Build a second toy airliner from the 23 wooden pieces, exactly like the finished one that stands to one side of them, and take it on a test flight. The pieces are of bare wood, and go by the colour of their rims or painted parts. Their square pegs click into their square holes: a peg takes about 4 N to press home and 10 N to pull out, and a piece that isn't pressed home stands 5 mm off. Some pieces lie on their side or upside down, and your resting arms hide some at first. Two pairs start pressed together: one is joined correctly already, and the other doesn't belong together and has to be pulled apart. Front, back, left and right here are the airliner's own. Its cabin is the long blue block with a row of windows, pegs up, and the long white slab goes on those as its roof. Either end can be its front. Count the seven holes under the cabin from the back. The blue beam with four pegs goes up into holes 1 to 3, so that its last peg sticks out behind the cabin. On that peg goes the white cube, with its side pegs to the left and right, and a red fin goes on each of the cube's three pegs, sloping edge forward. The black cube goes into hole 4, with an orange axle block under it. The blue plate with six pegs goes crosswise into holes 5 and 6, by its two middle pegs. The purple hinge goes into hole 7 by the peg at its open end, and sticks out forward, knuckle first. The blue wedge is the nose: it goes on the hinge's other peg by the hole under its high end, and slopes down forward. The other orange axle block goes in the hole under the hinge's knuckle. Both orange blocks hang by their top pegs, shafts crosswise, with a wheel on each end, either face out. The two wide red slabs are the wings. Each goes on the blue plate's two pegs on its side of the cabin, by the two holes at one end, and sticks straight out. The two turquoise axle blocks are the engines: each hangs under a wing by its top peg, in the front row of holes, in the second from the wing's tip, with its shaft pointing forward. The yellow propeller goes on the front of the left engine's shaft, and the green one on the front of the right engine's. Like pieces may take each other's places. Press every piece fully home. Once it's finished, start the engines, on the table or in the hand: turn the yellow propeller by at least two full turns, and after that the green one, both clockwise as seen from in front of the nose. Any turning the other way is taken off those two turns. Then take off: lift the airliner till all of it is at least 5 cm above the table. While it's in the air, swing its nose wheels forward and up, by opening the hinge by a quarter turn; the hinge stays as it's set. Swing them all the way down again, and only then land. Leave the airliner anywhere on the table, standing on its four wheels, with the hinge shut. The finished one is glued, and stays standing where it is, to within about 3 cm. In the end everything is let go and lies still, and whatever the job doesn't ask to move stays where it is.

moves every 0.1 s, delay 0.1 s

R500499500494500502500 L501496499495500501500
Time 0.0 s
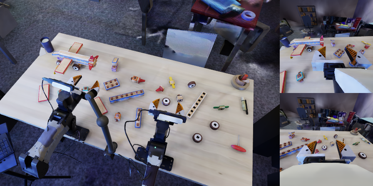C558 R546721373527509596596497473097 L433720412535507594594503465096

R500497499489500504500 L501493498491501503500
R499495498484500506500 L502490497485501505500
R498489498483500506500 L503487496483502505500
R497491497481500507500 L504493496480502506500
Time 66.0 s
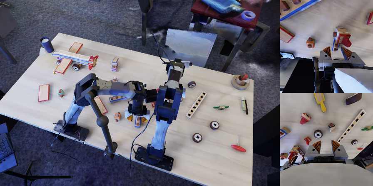C558 R557742389513599492598486484051 L504755360498599483600501493056

L504511499
L503512499
L504509499
L504506500
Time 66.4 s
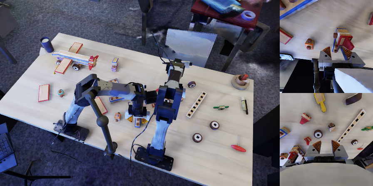C558 R557742389513599492598486484051 L504758360498599483600501493056

L504503501
L503503501
L502502501
L502502501
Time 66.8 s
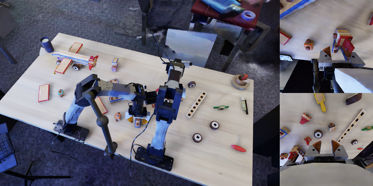C558 R557742389513599492598486484051 L504759360498599483600501493056

L502502501
L502501501
L501501500
hold
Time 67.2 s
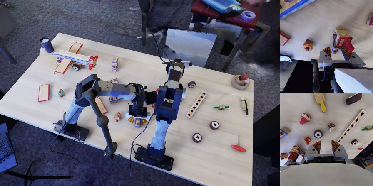C558 R557742389513599492598486484051 L505759360499599484600500493056

hold
hold
L499500500500500500460
L499500500500501500460
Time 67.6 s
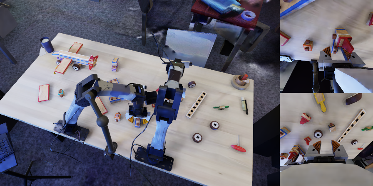C558 R557742389513599492598486484051 L505759360499599484600499493048

L499500500500501500461
L500499500500500500470
L500499500500500500470
L500499500500500500470
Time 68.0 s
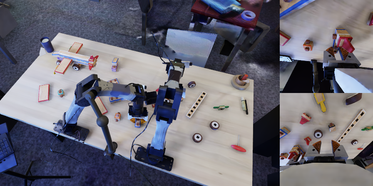C558 R557742389513599492598486484051 L505759360499599484600500493030

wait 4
R495496497505497502495 L500492500
R490492494510495505495 L500485499
R483487490515492508500 L496478500502503499490
R480479490520490509500 L493472501504505498490
R480478493524489508500 L489467502506508496490
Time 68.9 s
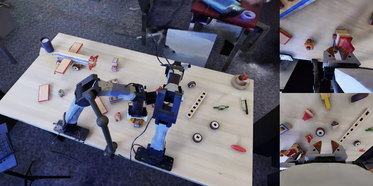C558 R554742385508600498599492488047 L503759359497599483600502493030

R479482494526487508500 L486462503508510494490
R476488495526486508500 L478460504512513494490
R476490497526485507500 L471463505514515495490
R476492501527485506500 L466466507517518496490
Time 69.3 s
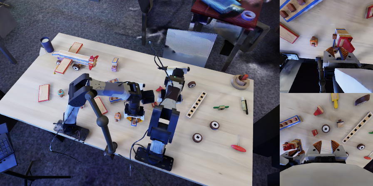C558 R547738379499598520600502498047 L498750359499599489599499484030

R476493504528484505500 L463467509518520496490
R476497507528484503500 L463469512520522496490
R476500509529483502500 L464471514520523497490
R477507514528484501500 L466474515521523497490
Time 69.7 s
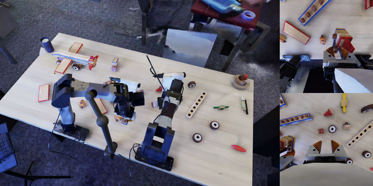C558 R540740376490591539599505513047 L487742358501600504594500465030

R479513519527485500500 L467477516522523498490
R483517525522489500500 L469479518522523499490
R485518528519492500500 L471480519522522499490
R490505527516494499500 L473482521522522499490
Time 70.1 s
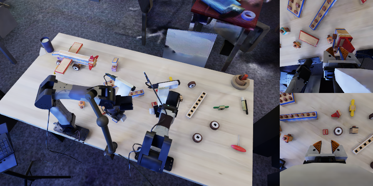C558 R534749376483584552597504524047 L475738360504598520583508445030

R494496522513496499500 L474483522522522499490
R498489518511498500500 L476484522523523500490
R498490514509499501500 L479484523523522500490
R496493509507499501500 L482485523523522501490
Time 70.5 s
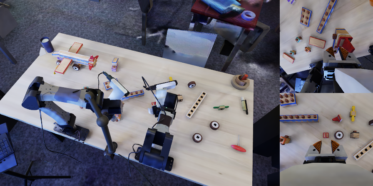C558 R533751380483580557596501528047 L465735363509593535569520430030

R496494507505499501500 L483486524523522501490
R496496504504499501500 L486487524523522502490
R497496503503499501500 L487487524523521502490
R498497501 L491488523524521503490
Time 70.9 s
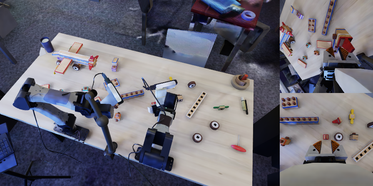C558 R533750382482578560596500529047 L457735367513587548550536421031

R499498500 L493488523524521503490
L495489523523521503490
L497489523523520503490
L499490521522519504490
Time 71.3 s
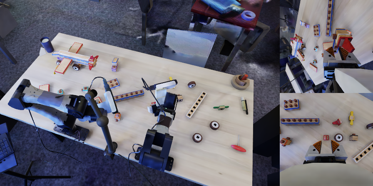C558 R532749382481577562596500529047 L452736371518579559528553420031

L501490519521517504490
L503490517518513503490
L505490515515511502490
L506490514514509501490
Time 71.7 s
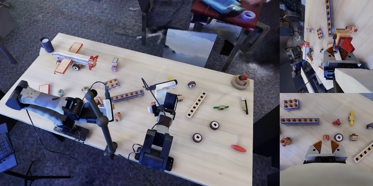C558 R532749382481577562596500529047 L449737375522572566509566425031

L505491513513509501490
L504492513512508501490
L505491511510506499490
L507489509508503497490
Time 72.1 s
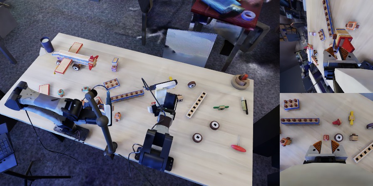C558 R532749382481577562596500529047 L448738377524568569496572431031

L508488508507501495490
L507488507506500494490
L506489507505499494490
L506489506504499494490
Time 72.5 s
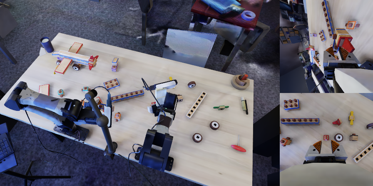C558 R532749382481577562596500529047 L448738378525567570492574433031

L505491505504499494490
L504493504502499496490
L502496503501499498490
hold
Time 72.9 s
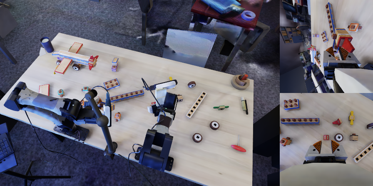C558 R532749382481577561596500529047 L450736379528563573496576435031

hold
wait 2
R499506505
R498511510
R497515515
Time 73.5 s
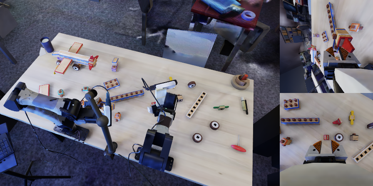C558 R532750382481577561596501529047 L450736379528563573496576436031

R498515516
R501510517502502499500
R503504515503502499500
R503503514503502498500
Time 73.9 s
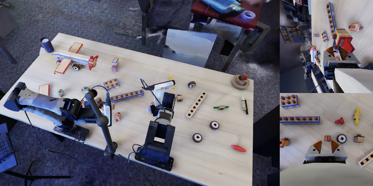C558 R530755384479578559595503530047 L450736379528563573497576436031

R502503513503502498500
R501505513503502498500
R502507512
R502507511
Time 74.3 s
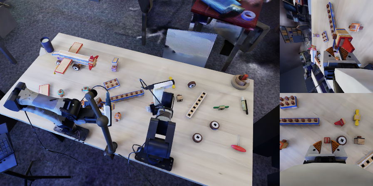C558 R530757387480578560595502530047 L450736379528563573497576436031

R502505510
R502502509
R502500508
R502500506
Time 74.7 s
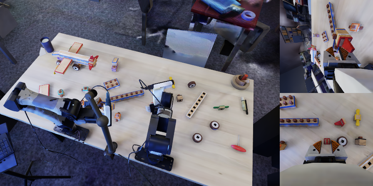C558 R530758388480577560596501529047 L450736379528563573497576436031

R502501505
R502501505
R502501504
R502501504
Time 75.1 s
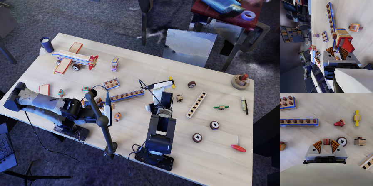C558 R530758389481577561596501529047 L450736379528563573497576435031

R502500503
R501500502
hold
hold
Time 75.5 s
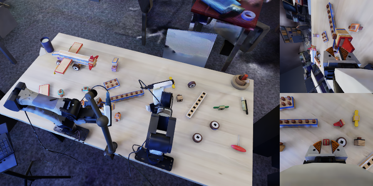C558 R530758389482577561596500528047 L450736379528563573497576435031

hold
hold
R500500499499500501460
R500500499499500501460
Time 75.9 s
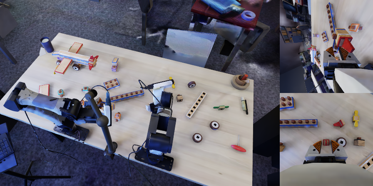C558 R530758390482577562596500528039 L450736379528563573497576435031

R500500500499499500471
R500500500499499500471
R500500500500500500471
hold
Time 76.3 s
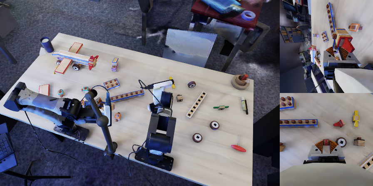C558 R530758390482577562596500528030 L450736379528563573497576435031

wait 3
R497489499499498501490
R495478499
R481468496498492505490
R468460495499486507490
R455458491497480510490
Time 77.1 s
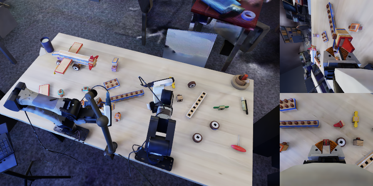C558 R529753389479578559595502530030 L450736379528563573497576435031

R448460486495478512490
R446459482494476512490
R445457479494476512490
R445453478494475512490
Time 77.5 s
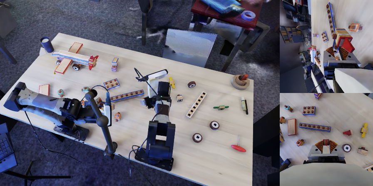C558 R515741389461577551587512548030 L450736379528563573497576435031

R445451477493475512490
R445452476491476512490
R446455474489476511490
R448462473486477510490
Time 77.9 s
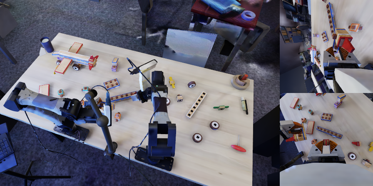C558 R500725386444574536571521567030 L450736379528563573497576435031

R450464474485478509490
R454471476484480507490
R458476477483482506490
R460484479481485504490
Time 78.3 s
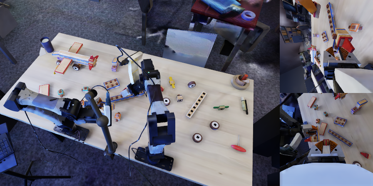C558 R485714384434574515554533577030 L450736379528563573497576435031

R462489480480486502490
R474493482484491501490
R478499483484493500490
R482502483483495499490
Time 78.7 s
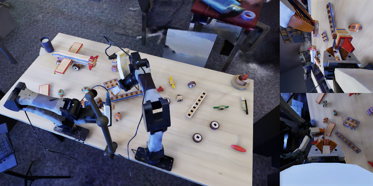C558 R474712382434575495544544578030 L450736379528563573497576435031

R479502487484495498490
R484502488486496499490
R490502485489498499490
R495502485492500500490
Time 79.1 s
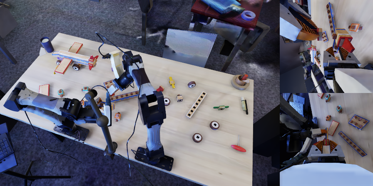C558 R469715381437576483542552575030 L450736379528563573497576435031

R495502485493500500490
R495504485493499500490
R496506485493499500490
R496508485493500500490
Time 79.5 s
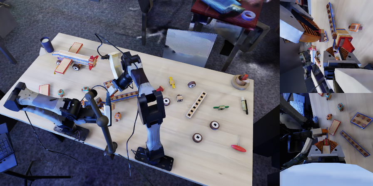C558 R468715379438576481542553573030 L450736379528563573497576435031

R496509485493500500490
R497506487494500500490
R497501491496500501490
R498499493497500501490
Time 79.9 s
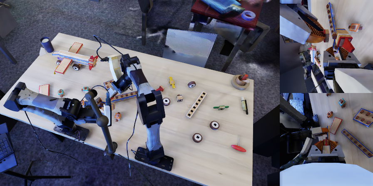C558 R467718377439576477543556571030 L450736379528563573497576435031

R498499492497500501490
R498499492497500501490
R498499492497500501490
R498499493497499501490
R498498494
R498497496
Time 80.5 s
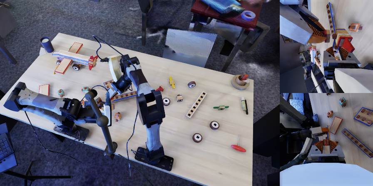C558 R467718376439575477543557571030 L450736379528563573497576435031

R499498497
R500498498
R500499498
hold
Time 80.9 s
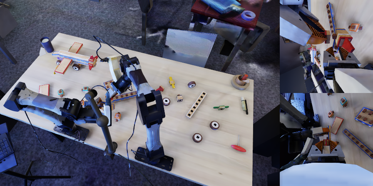C558 R467718376438575476542558570030 L450736379528563573497576435031

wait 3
R500499500500501501490
R500498499500502502490
R501501497
R502503497499502501490
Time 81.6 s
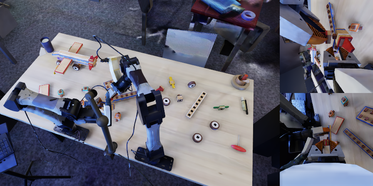C558 R467718375438574474542559569030 L450736379528563573497576435031

R502502498499502500490
R502502499
R502504497498502499490
R502503498
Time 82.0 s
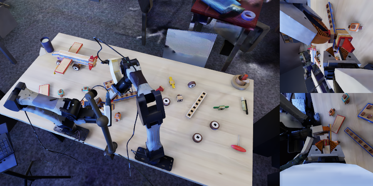C558 R467720373438573473542561568030 L450736379528563572496576435031

R502500500
R502499500
R502499500
R502499500
R502499500
R502499500
R502500500
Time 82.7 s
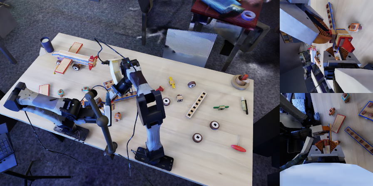C558 R467721373438573472542561567030 L450736379528563572496576435031

hold
hold
hold
hold
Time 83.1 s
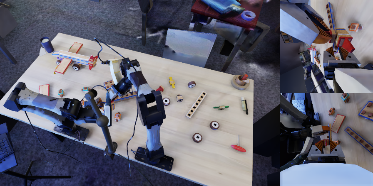C558 R467721373437573473543561567030 L450736379528563572496576435031

R501502498
R501504496501500501490
R501505495
R501506494498500499490 L501497501502499498490
R502508492495499497490 L502494503502498496490
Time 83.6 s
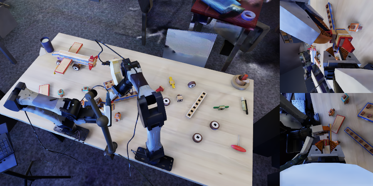C558 R467721372437573475542559569030 L450736379528563572496576435031

R503508492494499496490 L502493503503497495490
R504509489494499495490 L503491505504497494490
R505511487494498493490 L504488506504496493490
R505511486494498493490 L504487507505496492490
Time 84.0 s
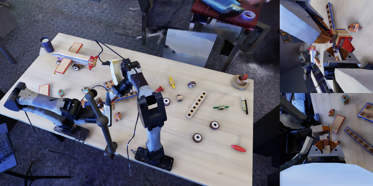C558 R467721372436573476542559568030 L450736379528563572496576435031

R507512484494499493490 L505485507506495491490
R508513482494500494490 L506482509506495490490
R508513482494501495490 L506481509507494489490
R509514481490501495490 L506479511508493488490
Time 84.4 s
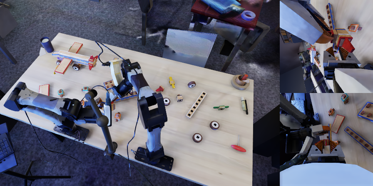C558 R467721372436574477543559569030 L450736379528563572497576435031

R510516479485501494490 L507476512508493486490
R510516479484500494490 L507475513509492486490
R510516480482499493490 L507475513508492486490
R509516480480497491490 L506475513508492486490
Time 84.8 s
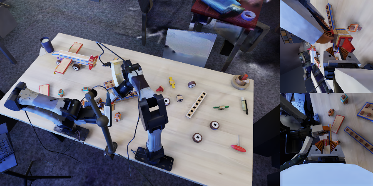C558 R467721371435573478543559568030 L451736379528563572496576435031

R508516480481495489490 L506475513508492486490
R508515480485493487490 L506475513508492486490
R509516477489494487490 L507473514509491484490
R511517474491495487490 L507471515510491484490
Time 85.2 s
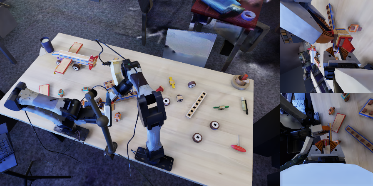C558 R467721372437573473543561566030 L451736379529563572498576435030

R511519473490496487490 L508470515510491484490
R512519473490498490490 L508470515510491484490
R513519473490500492490 L508471514510491484490
R514521471486501492490 L508468516511491483490
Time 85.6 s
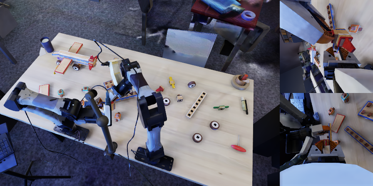C558 R467721371438574476543558569030 L451735379529563572498576435030

R515522469481501491490 L509465517511490481490
R515522469479500491490 L509465517511489480490
R515522469477498489490 L509465517511489480490
R514523469475497487490 L509465517511489480490
